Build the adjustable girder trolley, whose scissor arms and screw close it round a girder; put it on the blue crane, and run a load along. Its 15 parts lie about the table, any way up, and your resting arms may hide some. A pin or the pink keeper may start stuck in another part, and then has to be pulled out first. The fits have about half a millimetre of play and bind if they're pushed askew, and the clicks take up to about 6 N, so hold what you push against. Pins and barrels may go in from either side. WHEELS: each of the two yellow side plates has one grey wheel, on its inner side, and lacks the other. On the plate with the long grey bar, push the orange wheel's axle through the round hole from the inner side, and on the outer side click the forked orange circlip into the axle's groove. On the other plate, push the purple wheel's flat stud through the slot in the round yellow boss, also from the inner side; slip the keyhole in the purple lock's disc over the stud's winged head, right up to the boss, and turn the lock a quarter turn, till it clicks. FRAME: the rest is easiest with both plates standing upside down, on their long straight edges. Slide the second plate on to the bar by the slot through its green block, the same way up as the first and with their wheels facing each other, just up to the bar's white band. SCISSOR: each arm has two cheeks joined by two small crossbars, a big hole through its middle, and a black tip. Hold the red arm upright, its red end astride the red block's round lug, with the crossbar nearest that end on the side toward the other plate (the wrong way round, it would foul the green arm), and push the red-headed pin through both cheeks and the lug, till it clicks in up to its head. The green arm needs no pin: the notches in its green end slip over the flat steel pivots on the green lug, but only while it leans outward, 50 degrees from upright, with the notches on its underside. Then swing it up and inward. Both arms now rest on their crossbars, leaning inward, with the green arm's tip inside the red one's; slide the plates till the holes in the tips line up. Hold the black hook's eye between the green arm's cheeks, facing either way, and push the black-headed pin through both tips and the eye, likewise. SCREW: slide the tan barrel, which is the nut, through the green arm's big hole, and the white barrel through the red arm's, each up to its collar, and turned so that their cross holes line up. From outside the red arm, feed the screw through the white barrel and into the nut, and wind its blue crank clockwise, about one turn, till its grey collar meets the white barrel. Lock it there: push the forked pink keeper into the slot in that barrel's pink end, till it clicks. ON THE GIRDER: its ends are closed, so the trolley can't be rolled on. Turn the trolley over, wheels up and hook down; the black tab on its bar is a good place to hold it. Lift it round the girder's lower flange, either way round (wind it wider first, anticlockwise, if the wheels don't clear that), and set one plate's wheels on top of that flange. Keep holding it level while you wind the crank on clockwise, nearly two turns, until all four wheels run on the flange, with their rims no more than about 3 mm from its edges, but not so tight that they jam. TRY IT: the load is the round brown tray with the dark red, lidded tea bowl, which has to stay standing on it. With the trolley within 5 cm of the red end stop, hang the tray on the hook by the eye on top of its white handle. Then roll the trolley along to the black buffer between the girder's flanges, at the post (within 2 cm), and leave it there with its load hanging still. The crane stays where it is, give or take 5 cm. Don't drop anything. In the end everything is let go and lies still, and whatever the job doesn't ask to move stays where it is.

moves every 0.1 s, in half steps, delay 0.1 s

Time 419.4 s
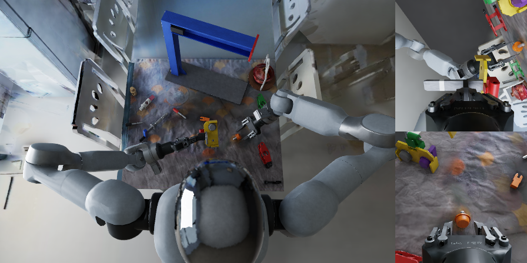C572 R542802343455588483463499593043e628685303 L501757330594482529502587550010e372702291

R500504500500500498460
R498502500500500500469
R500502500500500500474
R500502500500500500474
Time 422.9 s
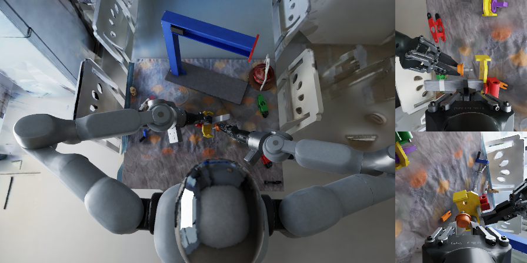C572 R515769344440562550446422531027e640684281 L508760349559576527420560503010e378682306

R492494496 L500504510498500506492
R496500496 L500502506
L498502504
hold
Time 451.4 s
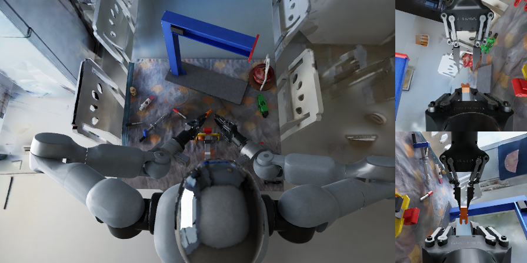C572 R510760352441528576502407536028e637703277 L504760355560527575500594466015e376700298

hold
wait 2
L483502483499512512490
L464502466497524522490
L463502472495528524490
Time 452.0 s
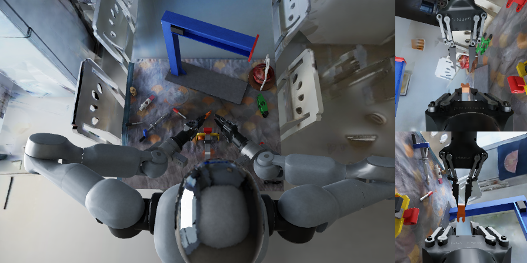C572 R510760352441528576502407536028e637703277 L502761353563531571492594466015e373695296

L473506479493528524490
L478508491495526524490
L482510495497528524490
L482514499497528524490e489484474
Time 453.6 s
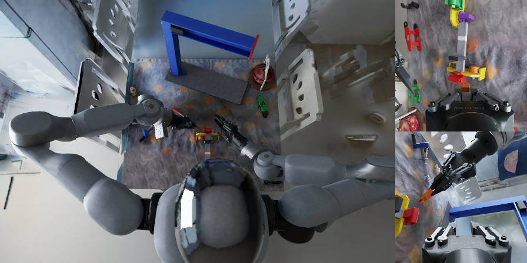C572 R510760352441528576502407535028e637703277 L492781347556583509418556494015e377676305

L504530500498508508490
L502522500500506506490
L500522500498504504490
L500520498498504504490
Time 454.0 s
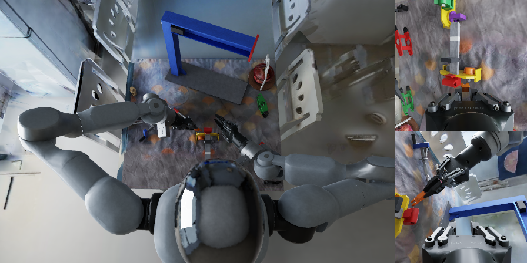C572 R510760352441528576502407535028e637703277 L493786347552585506415552498015e380678309

L502518500498504504490
L502518498498504504490
L500518498498504504490
L498514498
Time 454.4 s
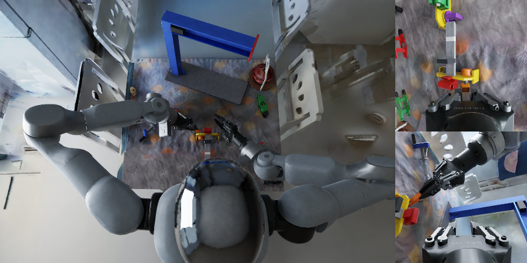C572 R510760352441528576502407535028e637703277 L493789347550586504414550500015e382679312

L498508498
L500504496
L502502496
L502502498
L502502498
L502502496
L500502498
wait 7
L504504500
L506508500
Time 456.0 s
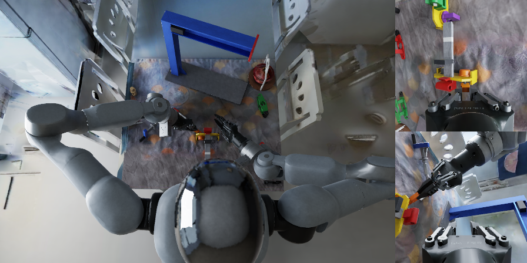C572 R510760352441528576502407535028e637703277 L493791347550587503413550501015e383680313

L504508500
L502504500
hold
L502502500
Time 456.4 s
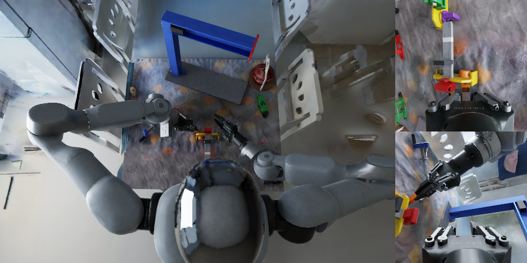C572 R510760352441528576502407535028e637703277 L494792347549587503413549501015e384680313

L502502498
L502502498
L504504498
L504504498
L504504500
L504506500
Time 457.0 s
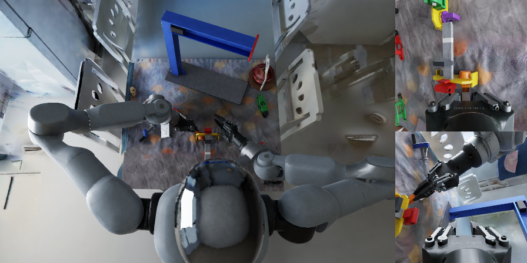C572 R510760352441528576502407535028e637703277 L494793347549587503413549501015e384681314

L502506500
L502506500
hold
hold
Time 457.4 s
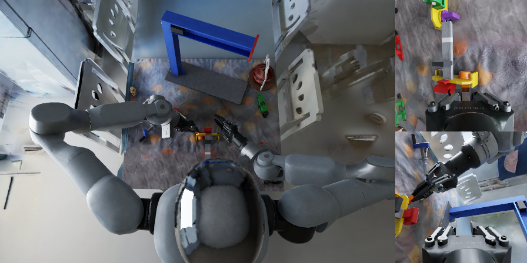C572 R510760352441528576502407535028e637703277 L495794346549587503413549501015e384681314

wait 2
L502504500
L506508500500498502490
L506510500
L504510498
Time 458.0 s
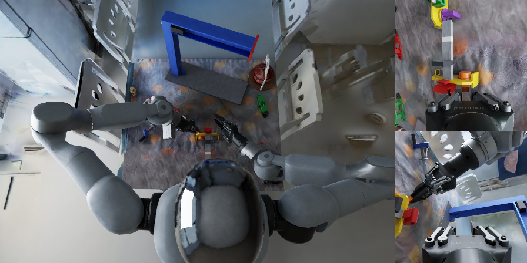C572 R510760352441528576502407535028e637703277 L496795347549587503413549500015e385682315

L502506500
hold
hold
hold
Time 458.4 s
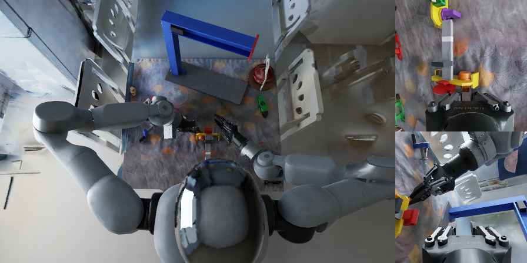C572 R510760352441528576502407535028e637703277 L496795347549587504413549500015e386682316

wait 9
L498502498500500500514
L498502498500500500506
hold
hold
hold
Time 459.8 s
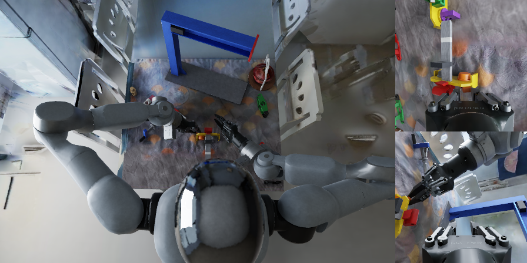C572 R510760352441528576502407535028e637703277 L496796346549587503413549500021e386682316

hold
L480464501
L462430500
L476446503
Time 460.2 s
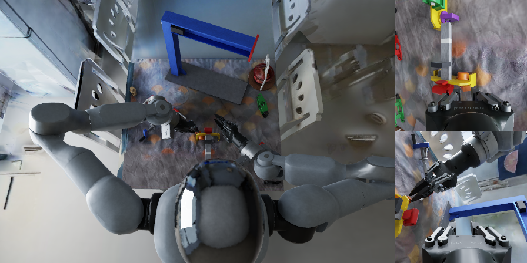C572 R510760352441528576502407535028e637703277 L493792346549587503413549500021e384681314

L500480498
L502498496
hold
hold
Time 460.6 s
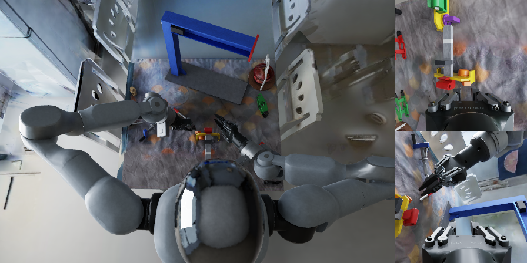C572 R510760352441528576502407535028e638702276 L491787346549587504413549500021e381678310

R528504489
R555510479
R569518473
R565526473
R563536473
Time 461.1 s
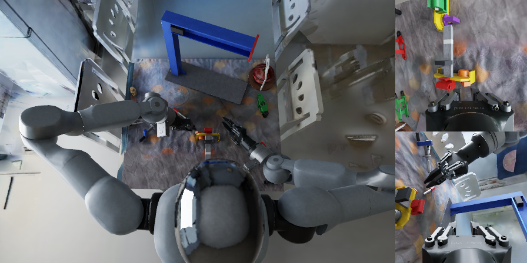C572 R520761348440527576502406535028e641696268 L491787346549587503413549500021e381678310

R559540477
R539530486
R530526489
R526526489
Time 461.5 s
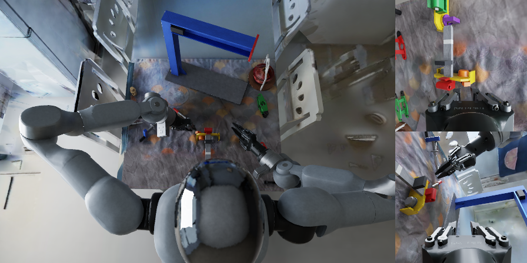C572 R530766345441527576502406535028e643691261 L491787346549587503413549500021e381678310

R528530489
R522524491
R518520491
R516518493
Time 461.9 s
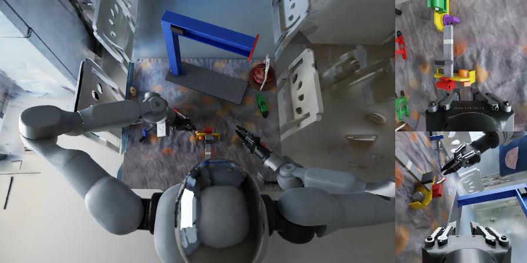C572 R534770343441527576502406535028e644690260 L491787346549587503413549500021e381678310

R514516493
R512514493
R512514493
R512514493
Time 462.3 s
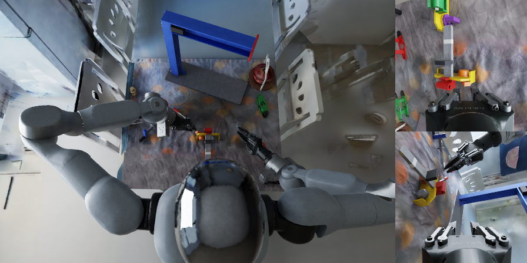C572 R536772342441527576502406535028e644690259 L491787346549587503413549500021e381678310

R508510496
R504506498
R500504498
R500504498
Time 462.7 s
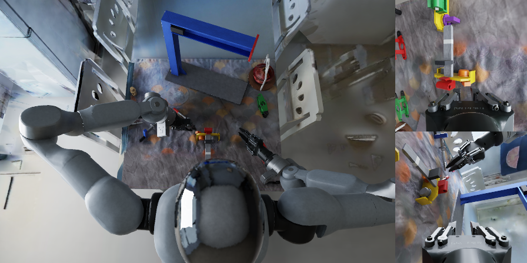C572 R537773341441527576502406535028e644690259 L491787346549587503413549500021e381678310

R500504498
R500504498
R500504500
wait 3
L515490473488504507525
L528478449479506513525
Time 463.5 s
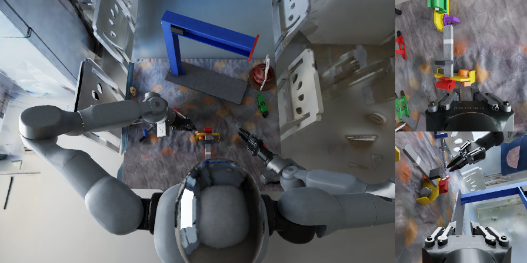C572 R537774341441528576502406535028e644690259 L491787345548588501412548499025e382677311

L528478465484506511517
L522486465483506513505
L522490455475508517500
L528488455473510517500
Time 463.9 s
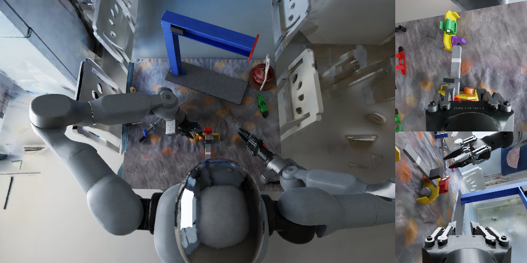C572 R537774341441528576502406535028e644690259 L496783335539591485408539496045e390674319

L526492461473508519500
L524496463473508519500e572508549
L524496463473508517500e572516543
L526502459471508517500
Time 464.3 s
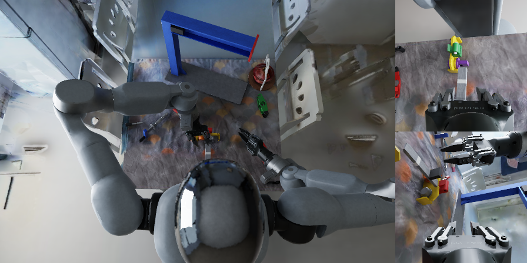C572 R537774341441528576502406535028e644690259 L501781324524590463403525495045e405673330

L528502459471508519500
L526506459473506519500
L520510463477506517500
L513510475485504513500
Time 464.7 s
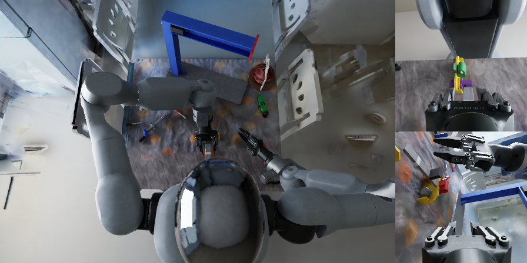C572 R537774341441528576502407535028e644690259 L507781314510582444401511498045e421676337

L511510481488502509500
L509510480488502507500
L509512480490502506500
L507510484494502506500
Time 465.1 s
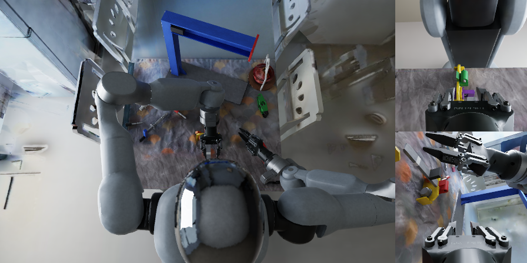C572 R537774341441528576502406535028e644690259 L510782309504577436400505499045e430679340

L505508486494502504500
L505508486494502504500
L505508488494502504500
L505506486494502504500
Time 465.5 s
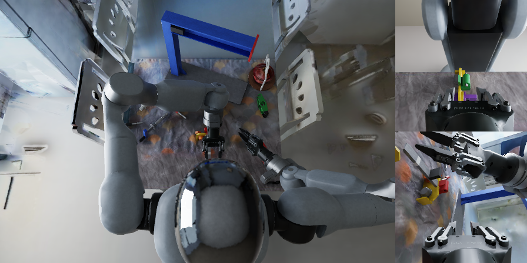C572 R537774341441528576502406535028e644690259 L511783307501574433400502501045e434681340

L502506490494500504500e520498503
L500506494e514496501
L498506502
hold
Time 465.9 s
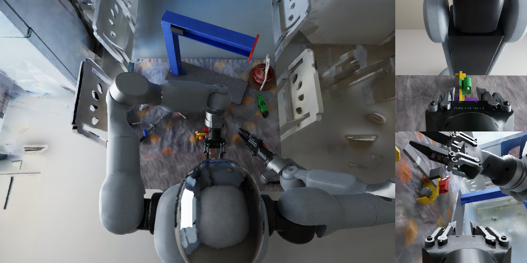C572 R537774341441528576502406535028e644690259 L512783305500572430400500501045e437682341

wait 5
L499516482
L498532466
L496536456
L498530462
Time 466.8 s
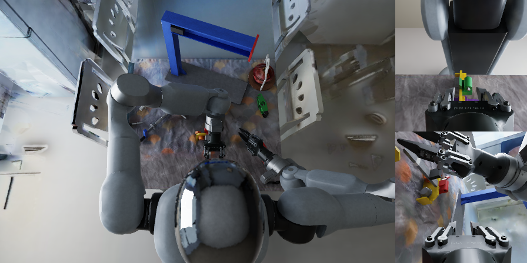C572 R537774341441528576502406535028e644690259 L512788301500572431400500501045e438684341

L499516478
L499508486
L500506492
L498504492500500500460e492512498
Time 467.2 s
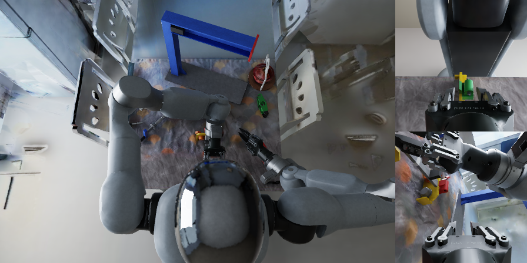C572 R537774341441528576502407535028e644690259 L512791298500572431400500501045e438686341

L498502496500500500460e492510498
L502498496500500500467
L502498498500500500473
L502498498500500500473
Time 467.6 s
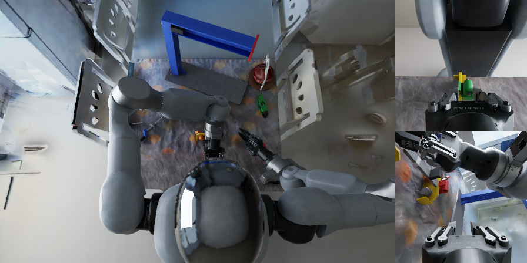C572 R537774341441528576502407535028e644690259 L512792297500572431400500501029e437687340

L502498498500500500473
L502468498
L500438498
L502452502
L502484498
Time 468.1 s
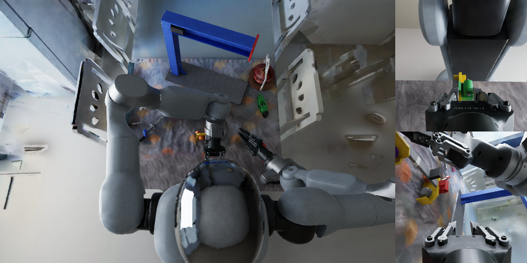C572 R537774341441528576502407535028e644690259 L512786297500573431400500500029e436684340

L500496496
L500496496
L500496496
hold
hold
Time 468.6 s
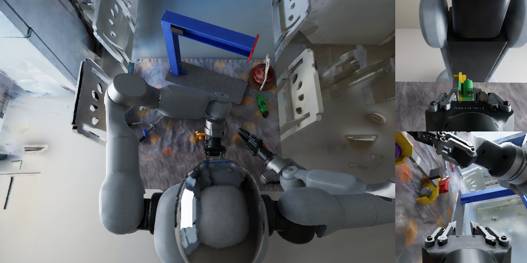C572 R537774341441528576502407535028e644690259 L512784297499572431400500501029e435682340

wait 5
L490456504
L480414509
L469400517502490500490
L457406514502482500490
L445428517502474502490
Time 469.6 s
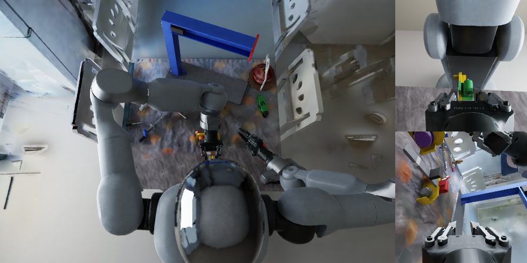C572 R537774341441528576502407535028e644690259 L507768299503572431400499495029e425672338

L445442515502468502490e406430454
L443464515502464504490e410438448
L441478517502466504490
L443490513500466504490
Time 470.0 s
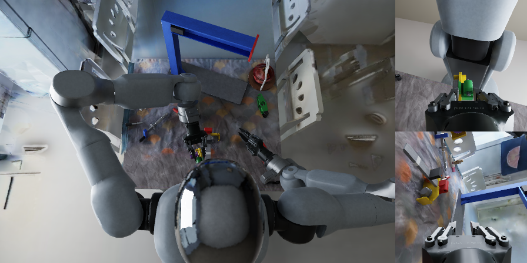C572 R537774341441528576502407535028e644690259 L495757304518574435404498471029e405660328

L447498514502464504490
L445510515502464504490
L443520515502466504490
L447536514502470502490
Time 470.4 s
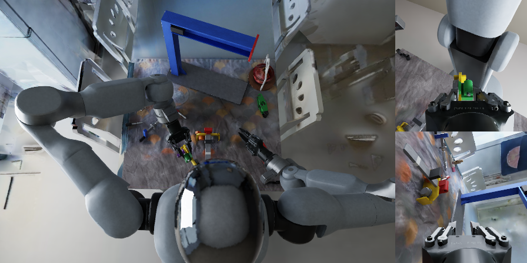C572 R537774341441528576502407535028e644690259 L483757308533576443416496446029e388660315

L455544514502474502490
L460544510500478502490
L474540505498488502490
L484538501
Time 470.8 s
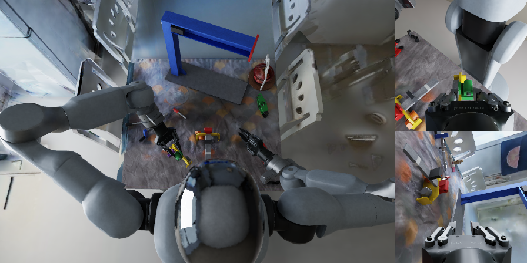C572 R537774341441528576502407535028e644690259 L475765311541577451426496433029e378663305

L488534505
L488530503
L490524502
L492520500
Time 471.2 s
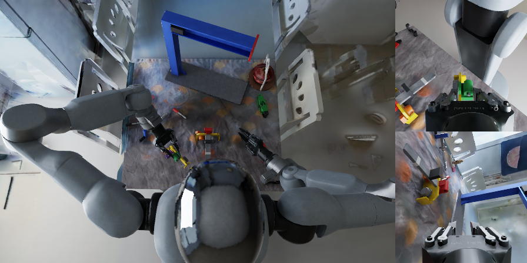C572 R537774341441528576502407535028e644690259 L472771312541577451427496432029e378665305

L494518502
L494518502
L494518502500498500490
L494518500
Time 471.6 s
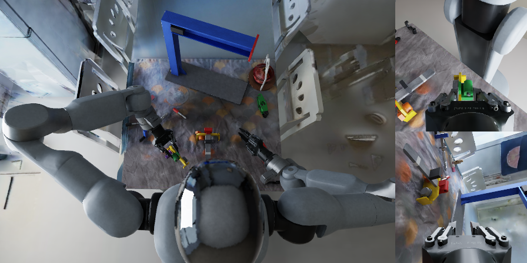C572 R537774341441528576502407535028e644690259 L472774312541577451427496432029e378666306

L494512498
L496506498
L498504500
L498504500
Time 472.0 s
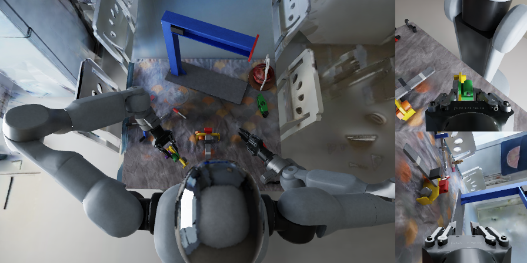C572 R537774341441528576502407535028e644690259 L471775312542577451427496431029e378667306

L498504500
L498504500
L498504498
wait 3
R486498495484498503500
R470494491470498503500
R464480496468498505500
